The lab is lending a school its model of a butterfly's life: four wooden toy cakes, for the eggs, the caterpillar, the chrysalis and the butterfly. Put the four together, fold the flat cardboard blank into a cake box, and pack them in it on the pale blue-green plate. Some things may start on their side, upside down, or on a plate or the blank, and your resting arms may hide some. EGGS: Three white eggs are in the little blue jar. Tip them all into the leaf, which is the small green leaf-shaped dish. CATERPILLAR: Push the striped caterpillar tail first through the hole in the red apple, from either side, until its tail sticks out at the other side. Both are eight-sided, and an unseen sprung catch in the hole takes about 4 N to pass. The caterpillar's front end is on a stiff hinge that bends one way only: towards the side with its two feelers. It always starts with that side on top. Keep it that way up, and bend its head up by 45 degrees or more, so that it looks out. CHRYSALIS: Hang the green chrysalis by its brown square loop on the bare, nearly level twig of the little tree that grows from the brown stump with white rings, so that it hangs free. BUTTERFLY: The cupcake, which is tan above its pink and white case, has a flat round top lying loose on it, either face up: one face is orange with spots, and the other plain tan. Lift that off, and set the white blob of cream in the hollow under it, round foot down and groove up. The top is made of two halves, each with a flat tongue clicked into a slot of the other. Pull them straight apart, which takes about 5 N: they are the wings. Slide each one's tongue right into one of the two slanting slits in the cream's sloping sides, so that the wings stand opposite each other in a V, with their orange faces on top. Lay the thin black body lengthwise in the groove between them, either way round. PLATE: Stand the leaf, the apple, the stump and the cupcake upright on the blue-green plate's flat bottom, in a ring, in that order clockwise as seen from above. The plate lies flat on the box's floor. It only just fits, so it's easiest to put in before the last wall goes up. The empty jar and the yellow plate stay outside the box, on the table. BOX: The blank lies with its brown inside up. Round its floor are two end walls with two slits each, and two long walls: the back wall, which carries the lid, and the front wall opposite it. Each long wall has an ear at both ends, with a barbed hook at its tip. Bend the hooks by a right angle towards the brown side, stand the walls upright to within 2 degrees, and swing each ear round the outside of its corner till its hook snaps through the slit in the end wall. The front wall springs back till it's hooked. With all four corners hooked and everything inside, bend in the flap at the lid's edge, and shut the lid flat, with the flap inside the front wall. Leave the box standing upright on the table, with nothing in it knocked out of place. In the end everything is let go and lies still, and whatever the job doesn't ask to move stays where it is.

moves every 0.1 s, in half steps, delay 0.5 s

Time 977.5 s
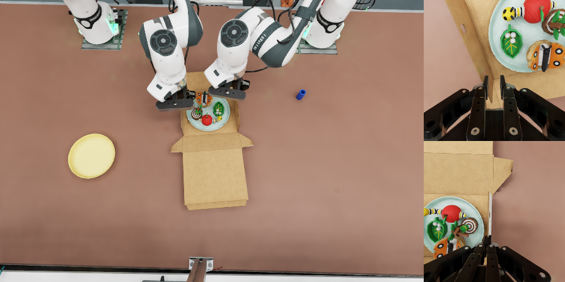C571 R467712362499600500400499493004e421585454 L516707377506599509404503528022e591576434

R494506506 L514506562486558504505
R495506508 L514506562486556504500
R497506507 L513506561486556504505
R497506507 L515506560486558504500
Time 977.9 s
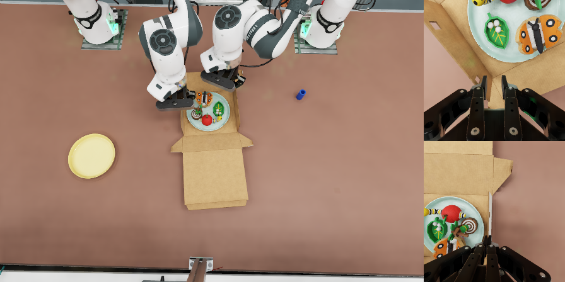C571 R467712362500600499400500493004e420585454 L514711385506600499416505554028e591574438

R499506506 L516506561486558504500
R499506506 L516506561488558503500
R499506506 L514506562488558503500
R499506506 L514504562488558503505
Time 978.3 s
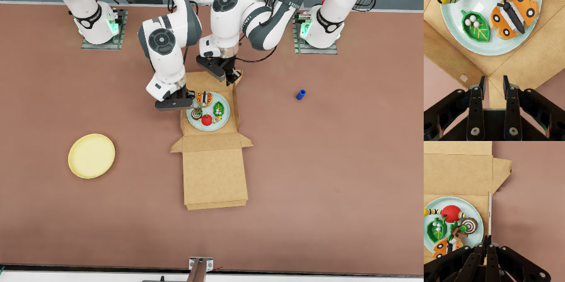C571 R467712362500600499400500493004e420585454 L512713391504599490431510571032e591573441

R499506506 L515502560489554505507
R499506506 L517500553491548504507e531482511
R499506506 L522498545492542503500
R499506506 L525494531497528502500
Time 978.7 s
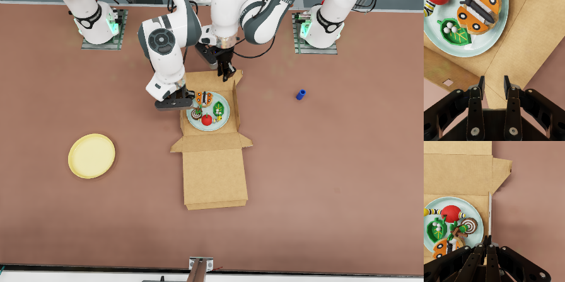C571 R467712362500600499400500493004e420585454 L509716399500598481455517587034e590573444

R499506506 L525492527498522504500
R499506506 L523492525498520504500
R499506506 L523492528498520504500
R499506506 L523494533498520504500
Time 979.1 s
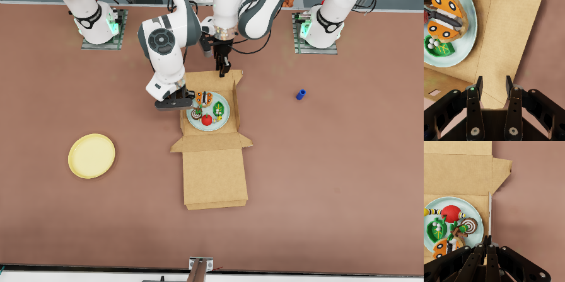C571 R467712362500600499400500493004e420585454 L507718405494597476476522594041e590573445

R499506506 L523494535498520504500
R499506506 L523494533498518504500
R499506506 L525494527499512503500
R499506506 L526492522501506502500
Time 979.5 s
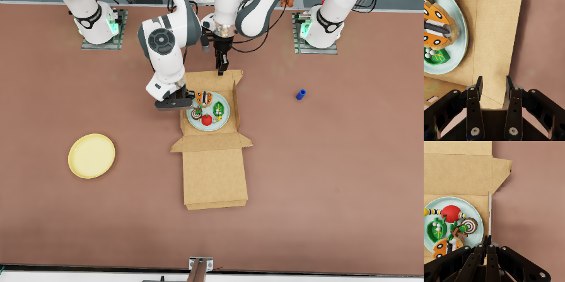C571 R467712362500600499400500493004e420585454 L507719407492596474484525596041e590573445

R499506506 L526490519
R499506506 L527490516
R499506506 L527490516
R499506506 L526490514
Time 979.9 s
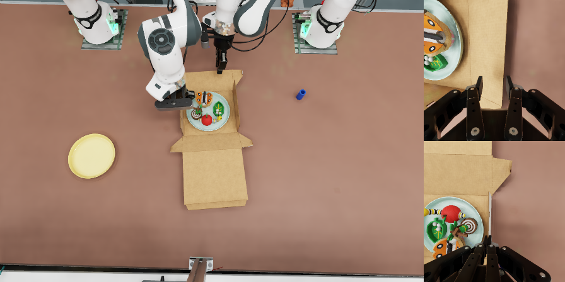C571 R467712362500600499400500493004e420585454 L506719409490596472492527596041e590573445

R499506506 L524492511
R499506506 L516496506
R499506506 L507498500
R499506506
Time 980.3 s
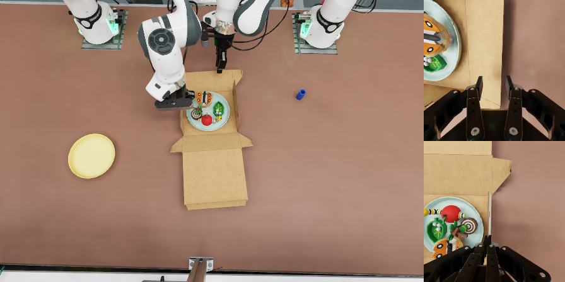C571 R467712362500600499400500493004e420585454 L507719410489596473492527596041e591572446

R499506506 L497504495
R499506506 L497506495
R499506506 L495506496
R499506506 L496506498
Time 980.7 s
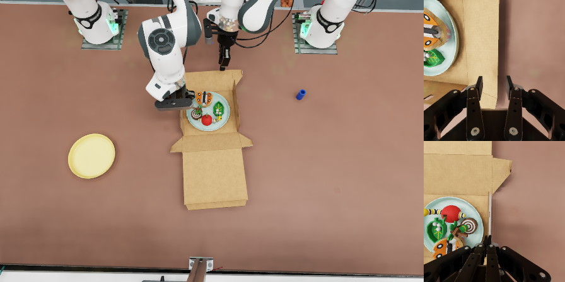C571 R467712362500600499400500493004e420585454 L510717412488596473492526596041e593571447

R499506506 L494506499
R499506506 L494506499
R499506506 L496506500
R499506506 L494506499
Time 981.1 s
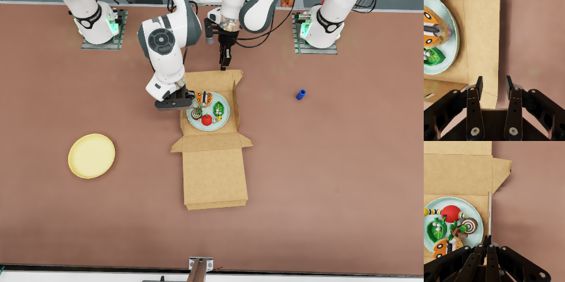C571 R467712362500600499400500493004e420585454 L510717411488596473492526596041e594570447

R499506506 L494506499
R499506506 L494506499
R499506506 L494504499
R499506506 L494502499
R499506506 L494500499
R499506506
R499506506
R499506506
R499506506
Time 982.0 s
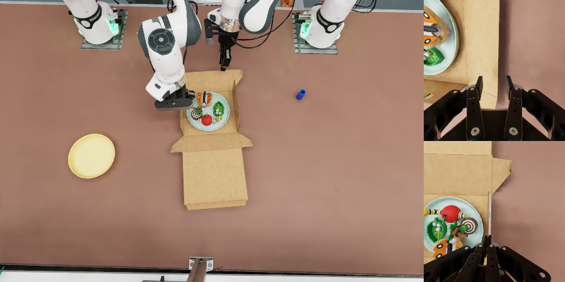C571 R467712362500600499400500493004e420585454 L510718411489596473493526596041e593571447

R499506506
R499506506 L501516494
R499506506 L501534490
R499506506 L497548485
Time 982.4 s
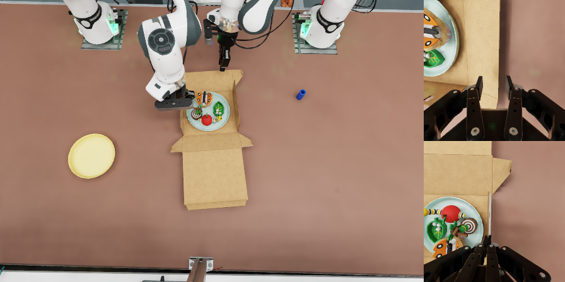C571 R467712362500600499400500493004e420585454 L509718411488596473493526596041e592571446

R499506506 L495558482
R499506506 L493546485
R499506506 L493530493
R499506506 L493512497
R499506506 L493500500
R499506506 L497488488499496503500
R499506506 L499484477
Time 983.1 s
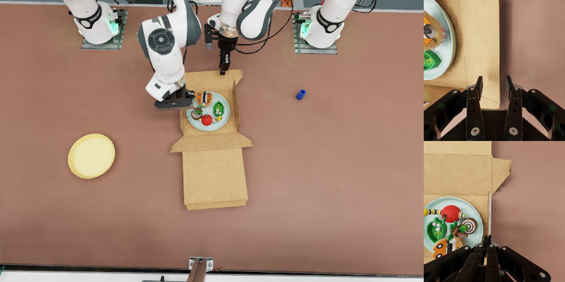C571 R467712362500600499400500493004e420585454 L510725409489596474496526597041e589574444

R499506506 L502472473505496504500
R499506506 L506462472509496503500
R499506506 L507454474514498503500
R500506507 L512446474513498501500
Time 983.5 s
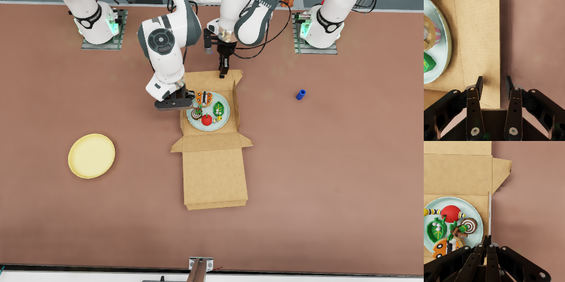C571 R467712362500600499400500493004e420585454 L509727408489596474495525597041e586576442

R502506506 L516444466513498501493
R502506506 L523444462513498499493
R502506506 L528450458513498499489
R502506506 L531456456514498496495
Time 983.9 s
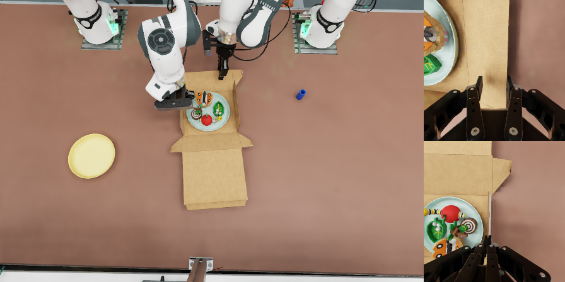C571 R467712362500600499400500494004e420585454 L507724405487597479494521598042e588575441

R502506506 L529464460514498496492
R502506506 L525468465514500496495
R502506506 L520474475514500496492
R502506506 L519478481512500497500
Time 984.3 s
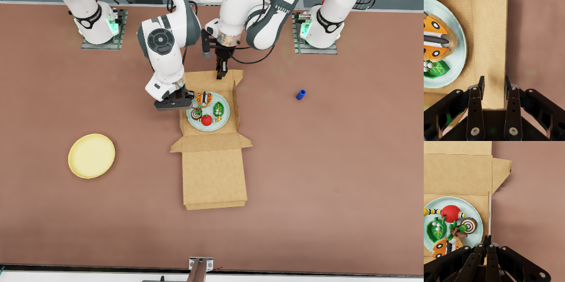C571 R466712362500600499400500494004e420585454 L506719401485598485493514599035e592574439

R502506506 L516482485512500497494
R502506506 L515484486512500497500
R502506506 L513486494509500496500
R502506506 L509490496509500496500
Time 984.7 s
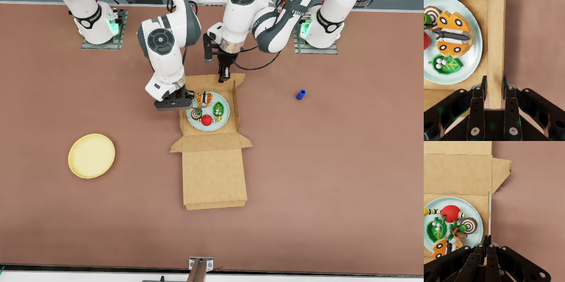C571 R466712362500600499400500494004e420585454 L508715393485598491493508599025e596573436

R502506506 L508492497511500498500
R502506506 L508494497511500498500
R502506506 L507494500511502498495
R502506506 L505496504508502497495
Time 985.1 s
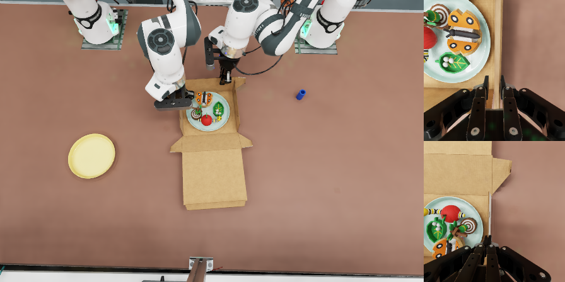C571 R466712362500600499400500494004e420585454 L509713390485599494493505600021e597572435

R502506506 L503498508508500497495
R502506506 L502498506506500498500
R502506506 L503498505506500498500
R502506506 L503498505506500498500
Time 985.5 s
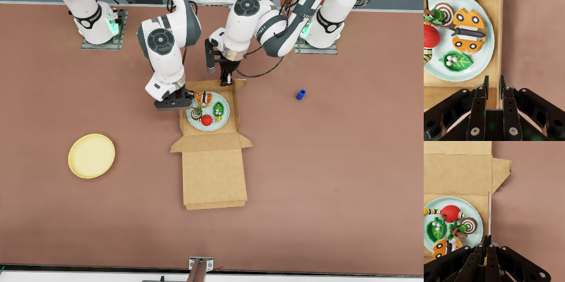C571 R466712362500600499400500494004e420585454 L510712388486599496493503600018e598572435

R502506506 L503500505
R502506506 L502500506
R502506506 L500500504
R502506506 L500500504
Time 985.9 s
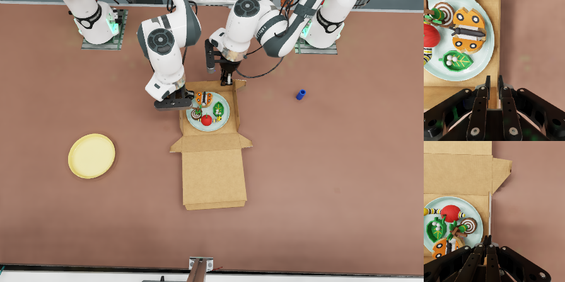C571 R466712362500600499400500494004e420585454 L510712388486599497493502600016e598572434

R502506506 L499502510507500500500
R502506506 L500502514513500501500
R502506506 L499502510510500501500
R502506506
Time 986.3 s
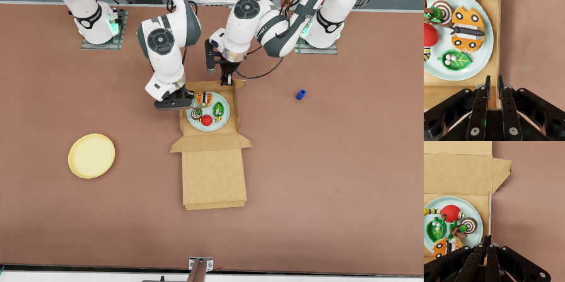C571 R466712362500600499400500494004e420585454 L510712389486599499493500600016e598572434

R502506506 L498502501503500501484
R502506506 L498502501500500500484
R502506506 L499502498500500500484
R502506506 L499502498
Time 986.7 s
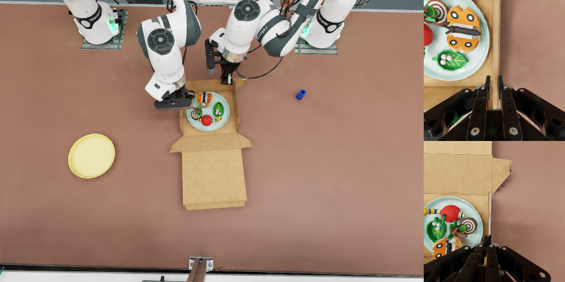C571 R466712362500600499400500494004e420585454 L510712391486599504493495600016e598572434

R502506506
R502506506
R502506506
R502506506
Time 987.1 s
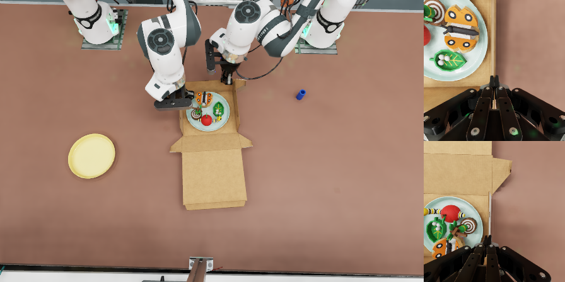C571 R466712362500600499400500494004e420584454 L510712391486599505493494600004e598572434

R502506506
R502506506
R502506506
R502506506
R502506506 L500504500
R502506506 L500506500
R502506506 L500506500
R502506506 L500506500
R502506506 L500506500
R502506506 L500506500
R502506506 L500506500
R502506506 L500506500
R502506506 L500506500
R503506505 L500506500
R503506505 L500506500
R502506506 L500506500
R502506506 L498506501
R503506505 L498506501
R503506505 L498506501
R503506505 L498506501
R503506505 L498506501
R503506505 L498506501
R503506505 L498506501
R503506505 L498506501
R503506505503498501517 L498506501
R503506505503498501517 L498506501
R503506505503498501517 L498506501
R508498497502498499507 L498506501
R516488488 L498506501
R515486483 L498506501
